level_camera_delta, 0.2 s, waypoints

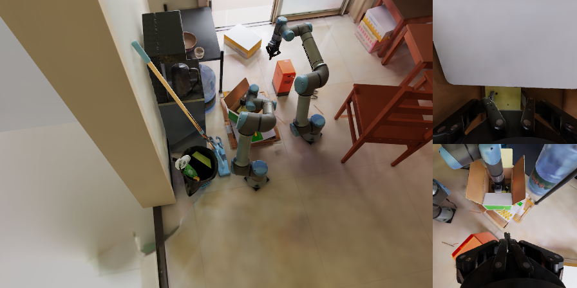R 431 1879 1723, -15 96 -25, -78 4 62, 0. L 253 2192 1444, -10 99 4, 77 10 -63, 66. Camera 2271, 0 89 46, 100 0 0

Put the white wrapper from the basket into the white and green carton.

R500500500500500500500 L500500500500500500502
